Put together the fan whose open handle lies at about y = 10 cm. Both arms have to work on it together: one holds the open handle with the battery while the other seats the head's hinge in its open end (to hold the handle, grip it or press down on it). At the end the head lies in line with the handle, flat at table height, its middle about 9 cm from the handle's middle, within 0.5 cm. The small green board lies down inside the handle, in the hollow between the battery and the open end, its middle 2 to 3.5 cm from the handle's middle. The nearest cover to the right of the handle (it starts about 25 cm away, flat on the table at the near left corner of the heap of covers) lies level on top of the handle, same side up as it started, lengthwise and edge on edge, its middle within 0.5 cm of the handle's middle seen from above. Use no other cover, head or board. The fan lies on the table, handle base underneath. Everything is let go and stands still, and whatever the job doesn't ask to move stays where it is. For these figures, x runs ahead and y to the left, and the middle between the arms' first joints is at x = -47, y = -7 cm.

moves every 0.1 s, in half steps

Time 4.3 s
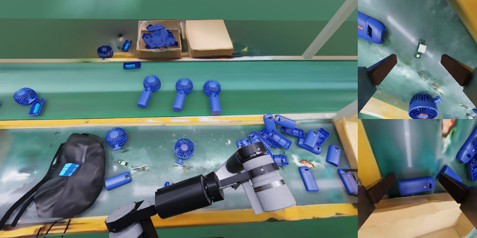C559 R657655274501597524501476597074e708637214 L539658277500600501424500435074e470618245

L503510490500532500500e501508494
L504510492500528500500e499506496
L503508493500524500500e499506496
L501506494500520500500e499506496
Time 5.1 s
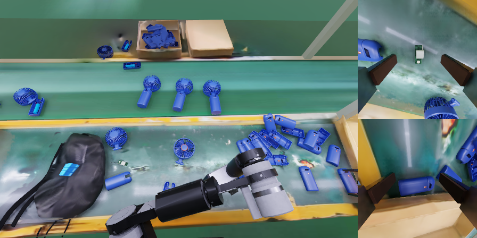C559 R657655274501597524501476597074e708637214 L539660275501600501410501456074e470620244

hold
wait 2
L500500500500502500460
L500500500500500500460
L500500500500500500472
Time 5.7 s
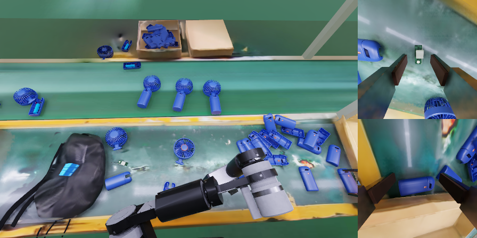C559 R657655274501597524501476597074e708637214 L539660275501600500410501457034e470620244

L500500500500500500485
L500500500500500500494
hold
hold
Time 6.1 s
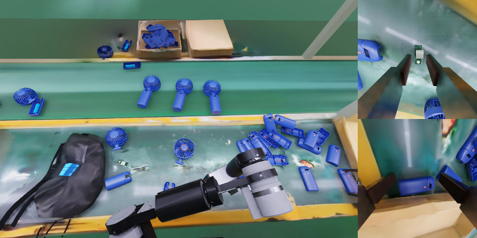C559 R657655274501597524501476597074e708637214 L539660275501600500410501457025e470621244

hold
L500510500
L500520500
L499522498
L497514500
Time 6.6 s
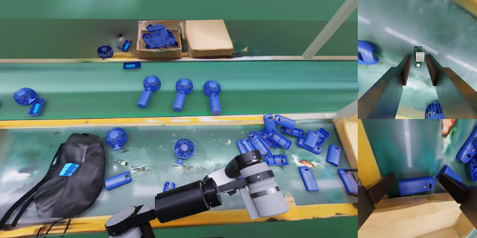C559 R657655274501597524501476597074e708637214 L539664275501600501410501457024e469622243

L498510501
L500510500
L500508500501498502486
L500504500501498502486
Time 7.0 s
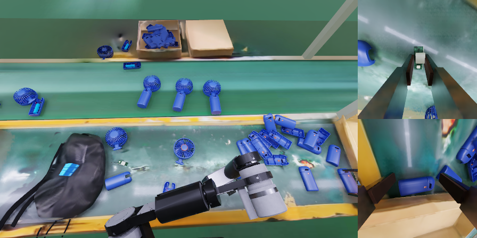C559 R657655274501597524501476597074e708637214 L539665275500600501410501456015e469622243

L502500499500500500495
hold
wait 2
L500488500
L500476500
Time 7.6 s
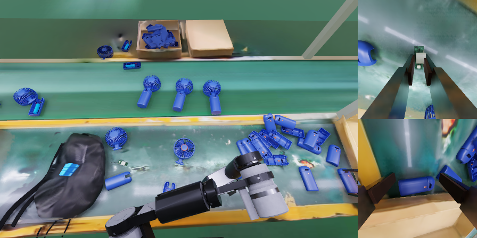C559 R657655274501597524501476597074e708637214 L539664275500600501410501456013e469622243

L500472500
L500472500
L501472502
L501480502
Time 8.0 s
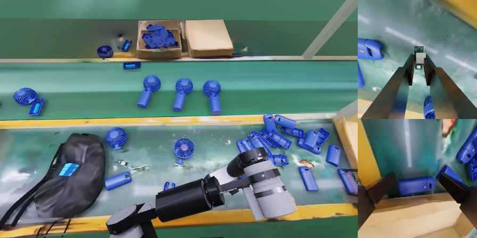C559 R657655274501597524501476597074e708637214 L539658275500600501410501456013e470620244

L501494502
hold
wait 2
L496500501500498500500e497500502
L483500500497490500500e487506502
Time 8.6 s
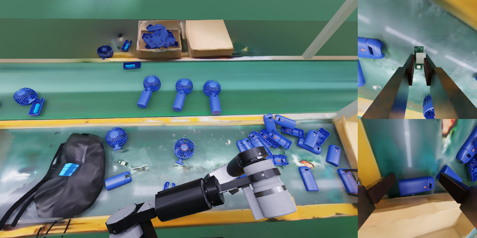C559 R657655274501597524501476597074e708637214 L538658275500600500411501454013e469620245

L468502500497480500500e473512504
L454506501500470500500e459518504
L441506500500464500500e446522504
L431504500499460498500e439524504
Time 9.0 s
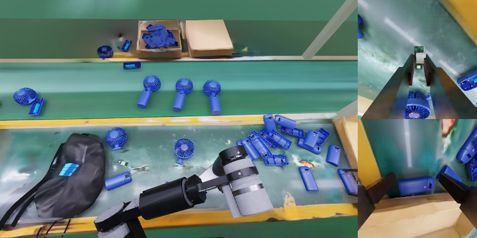C559 R657655274501597524501476597074e708637214 L527658275501600500425501434013e460623246

L423504498499456498500e432524501
L421504495498454501500e432522501
L419502493498454501500e431520500
L421500492500458500500e432518497
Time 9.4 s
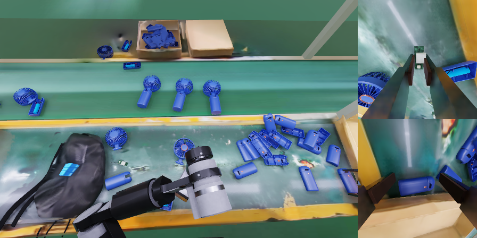C559 R657655274501597524501476597074e708637214 L510658274501600499453500412013e445628246

L426498489501460502500e435514494
L430498488501464502500e441512495
L443498489501472502500e451508496
L458498493501478502500e463506497
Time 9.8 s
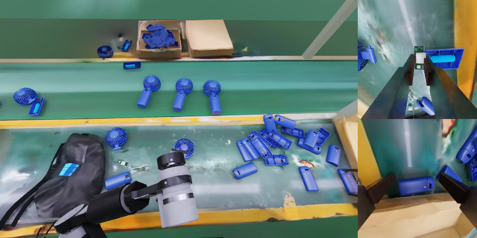C559 R657655274501597524501476597074e708637214 L497658272500600500476500403013e434630245

L478498496500488500500e480504497
L490500497e492502499
hold
hold
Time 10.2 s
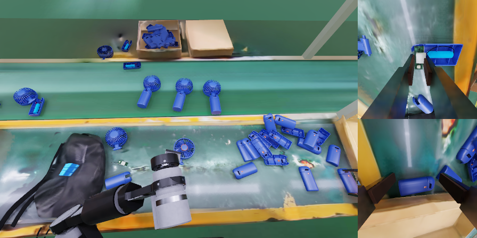C559 R657655274501597524501476597074e708637214 L495658271500600500480500402013e431631244

hold
hold
R500488500500508503460 L500508500
R500476500501514504460 L500516500
R498482501501508502460 L500510500e516520481
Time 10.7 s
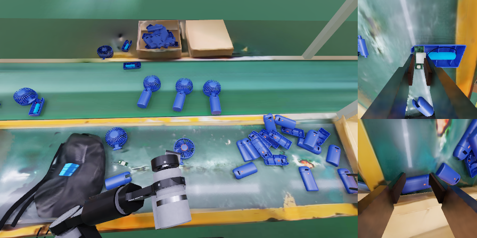C559 R658652274500597524507476597031e706637216 L495659271500600500480500402013e431632243

R498482501500510503461 L500512500e521524478
R498476501501516504476 L502518496
R498484501501510502500 L500512497
R500482503500508503500 L499508498
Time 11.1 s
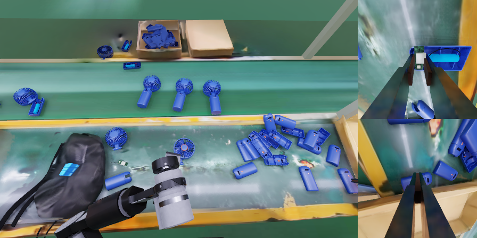C559 R657648274501597524516476596000e704636219 L495662271500600500480500402013e434635240

R500474500501514504500 L499510498e516518481
R500482500500510503500 L500506500e519520479
R498484501500510503500 L503502498500500500504
R498476501501514504500
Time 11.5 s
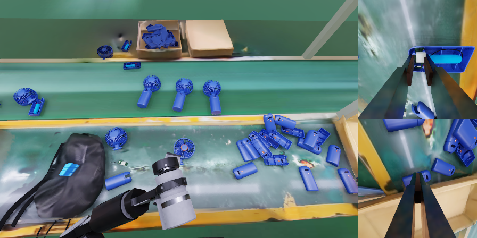C559 R657644274500597524526477594000e702635222 L495663271500600501480500402016e436637238

R500482503501510502500
R500482503501510502500 L500498500
R500476500501514504500 L500494500e516506491
R498484501501510504500 L500494500e517508490
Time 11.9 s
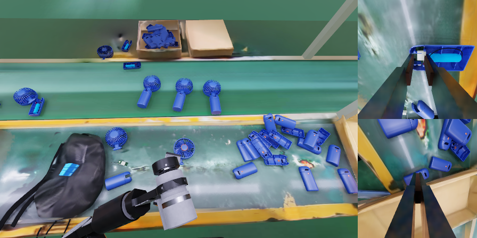C559 R657640274500597524534477591000e700634226 L495662271499600501480501402016e437638237

R498482501500510503500 L503488500
R500474500500514503500 L501480502
R498480501501510504500e502486516 L501482502
R498482501501510504500e505486514 L500482500
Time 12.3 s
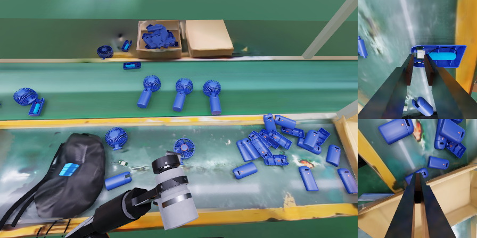C559 R657635274500597524543479588000e698633229 L495659271499600500479500402016e439637238

R501474502500516503500 L500478500
R500472503501516504500 L501476502
R498484501502508503500 L501486502
R500482500501510502500 L500484500500500500535
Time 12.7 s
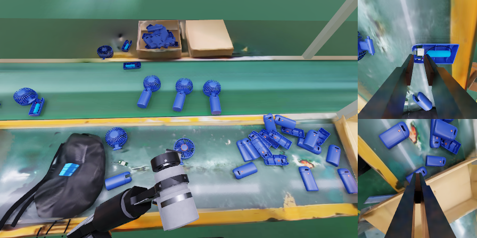C559 R657631274500597524552479583000e697630233 L495655271499600500479500402028e441635239

R500474500500516503500e506476523 L500478500500500500535
R498472501501516504500e507474524 L501474502500500500513
R501482502500510503500 L501482502
R500492503 L501494502
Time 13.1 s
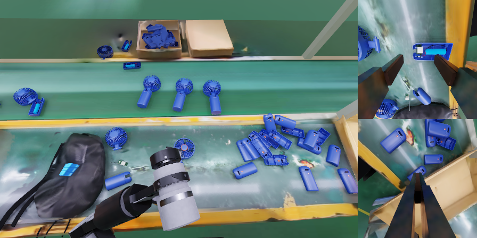C559 R657626274500597524560481578000e697627237 L495651271499600500479500402051e443634241

hold
hold
hold
L502500510e501496504
L510502539500504500500e501482519
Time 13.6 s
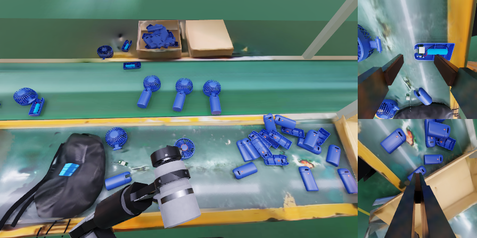C559 R657626274500597524560481578000e697627237 L495651272499600500480500402051e443633241

L518502571500508500500e504462534
L519500597501510502500e507448544
L516500609501512502500e507436549
L510498611500512500500e506434547
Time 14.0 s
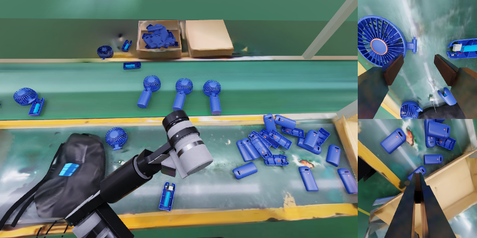C559 R657626274500597524560481578000e697627237 L500652295499600500470500404051e444622250

L502496604500510500500e509436540
L499494582500506500500e507448531
L497494548e504468519
L497496517e500488507
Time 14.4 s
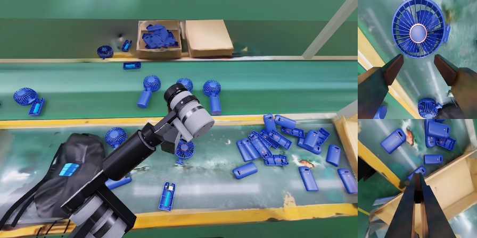C559 R657626274500597524560481578000e696627237 L500651309500600500467500406051e445612256

hold
hold
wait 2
R488504504e494502502
R458514517501502504500e477508509
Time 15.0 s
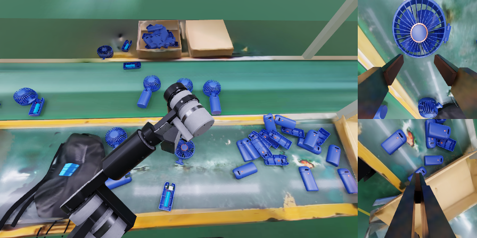C559 R655627275499597524560481578000e694627238 L499651309500600500467500406051e445612257

R417524534502506510500e454516515
R375536542502508513500e432520521
R340544544503506515500e412520525
R304550541504506517500e395520525
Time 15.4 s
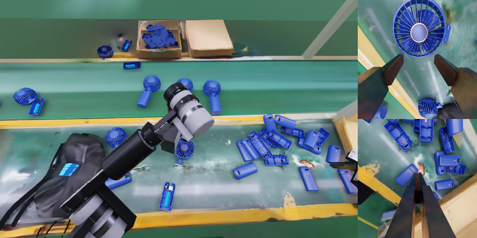C559 R625635285490596527567486573000e679631242 L499651309500600500467500406051e445612257

R282552527505508518500e382518524
R258554511508506519500e371514518
R251552490508506519500e367508513
R246546466511504519500e364502505
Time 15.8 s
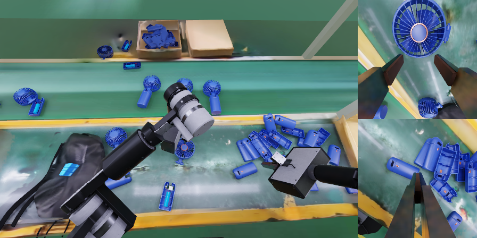C559 R572647286477591535573492568000e652634246 L499651309500600500467500406051e445612257

R251538445514500520500e367496496
R266530428515496521500e375492490
R286524416515494521500e385488483
R308516408513492522500e393484480
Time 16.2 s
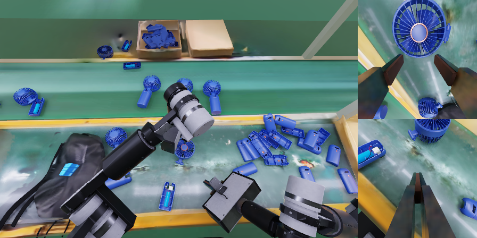C559 R522653270461581544572497569000e626632243 L499651309500600500467500406051e445612257

R342510411511492519500e412484479
R375504419510492515500e427484480
R412502437508494511500e450488484
R451500461505496507500e471494491
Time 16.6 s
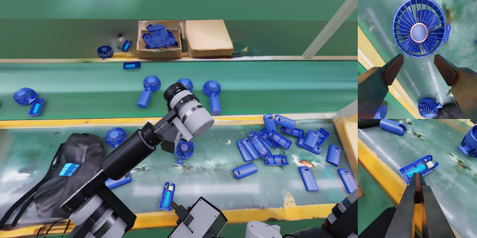C559 R498654255451573547569500572000e612629240 L499651309500600500467500406051e445612257

R482500485e493498497
hold
hold
hold
hold
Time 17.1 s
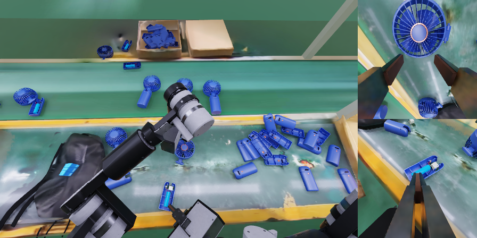C559 R497654254450573547569500573000e610629239 L499651309500600500467500406051e445612257

R495502506500500500507 L500504500500502500522
R489504512 L500508500500502500522
R488504514e493528466 L502512499500500500506
R488506511e491538453 L502514499
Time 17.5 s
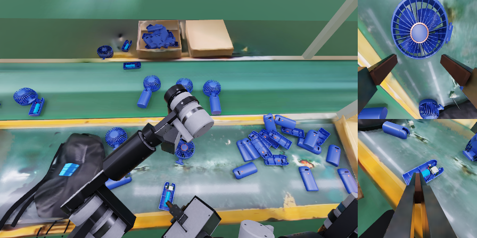C559 R494655257450573547569500573000e609631236 L500653309500600500466500406073e445612256

R491510504 L502514499e482494505
R493506507 L502512499e479492508
R495504506e495524465 L500510500
R495506503e493530456 L502510499
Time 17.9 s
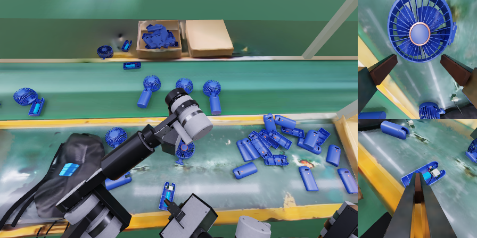C559 R493656259450573547569500573000e607635230 L500656309500600500466500406073e443612257

R496508501 L503510498
R497506502 L503510498
R497504502 L503508498e490498502
R497504502e496516473 L502506499e491496504
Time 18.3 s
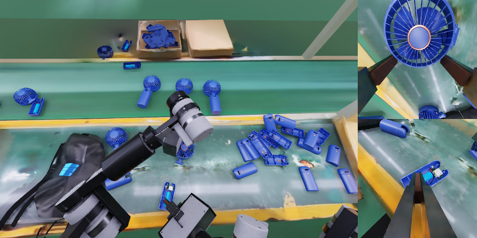C559 R492657259450573547569500573000e607637227 L501657308500600500466500406073e442612257

R498504501e497520468 L500504500
R500506497 L504504499
R500506500 L506504498
R500504500 L503504498
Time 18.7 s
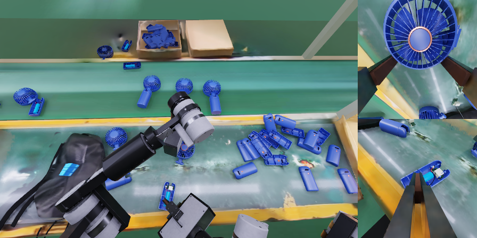C559 R492658259450573547569501573000e606639224 L502658308500600500466500406073e442612257

Re501508487 L500502500500500500495
Re501508487 L500500500500500500495
L500500500500500500495
L500500500500500500495
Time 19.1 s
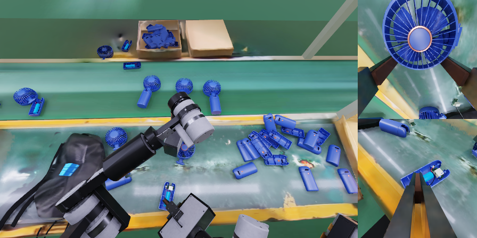C559 R492658259450573547569500573000e606639222 L502658308500600500466500406071e442612257

L500500500500500500495
L500498500500500500507
L500496500
L500496500
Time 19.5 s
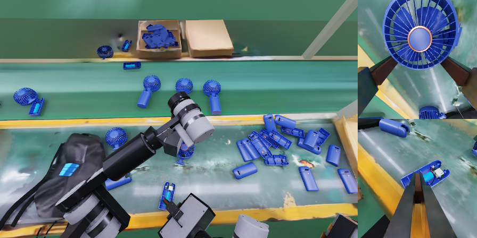C559 R492658259450573547569500573000e606640222 L502658308499600500466500406071e442612257

L500496500
Re500510486 L500494500
Re500510483 L500494500
L500494500
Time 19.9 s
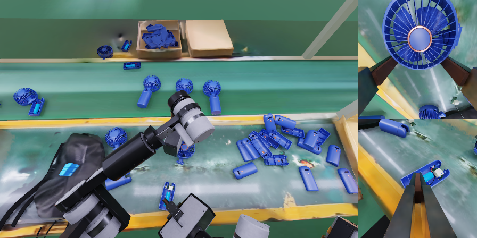C559 R492658259450573547569500573000e605640220 L501657308499600500466500406071e442611257

L500494500
L500494500
L500496500
hold
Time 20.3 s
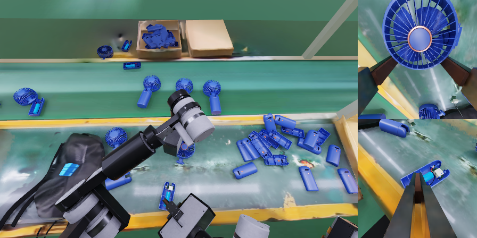C559 R492658259450573547569500573000e605640220 L501656308500600500466500406071e442611258

Le493494505
Le493494505
hold
hold
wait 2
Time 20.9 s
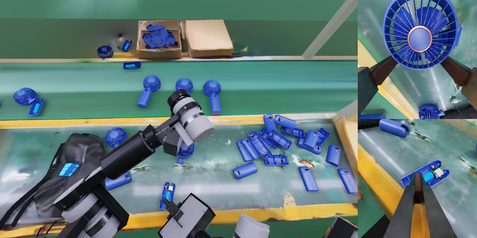C559 R492658259450573547569500573000e605640220 L501656308500600500466500406071e442611258

hold
L497500492500498500500e493506497
L488500469500494500500e482524488
L474504442499492498500e467544477
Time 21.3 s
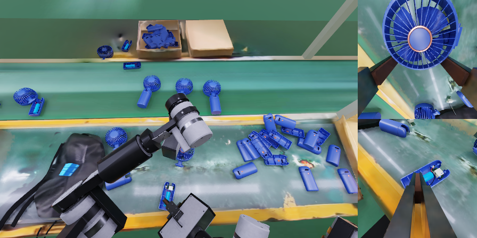C559 R492658259450573547569500573000e605640220 L500656303500600500469500405071e439614256

L463506426499492498500e456554470
L459506424500492500500e455552468
L462504432500492500500e462542470
L474502457e476528480
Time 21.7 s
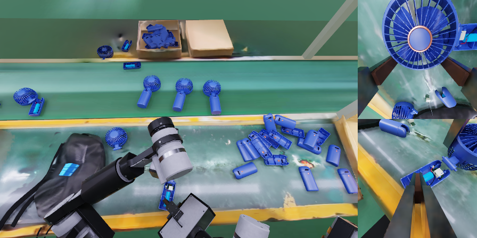C559 R492658259450573547569500573000e605640220 L492656289500600500474500403071e431623250

L490502483e491510491
L499502496
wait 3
L500502500
L499504498
